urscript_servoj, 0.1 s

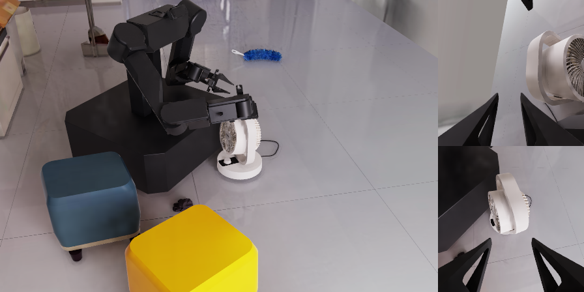R joints -57 15 56 -67 -40 87 41, 409 19 360, -30 56 -77, 78 60 14, 70. L joints -21 -6 -34 140 -66 -21 -71, 256 149 397, 85 37 -37, -18 -46 -87, 38. Camera 1222 -1341 1299, -47 68 -56, 82 57 0
servoj([-1.0005, 0.2590, 0.9732, -1.1710, -0.6998, 1.5200, 0.7091]) # right
rq_move(76) # right
servoj([-0.3599, -0.0991, -0.5953, 2.4415, -1.1538, -0.3723, -1.2340]) # left
rq_move(158) # left

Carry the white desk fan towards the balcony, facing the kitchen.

servoj([-1.1000, 0.1848, 1.0914, -1.0774, -0.5294, 1.5591, 0.4668]) # right
rq_move(72) # right
servoj([-0.3796, -0.0837, -0.6761, 2.3740, -1.2482, -0.3430, -1.2330]) # left
rq_move(159) # left
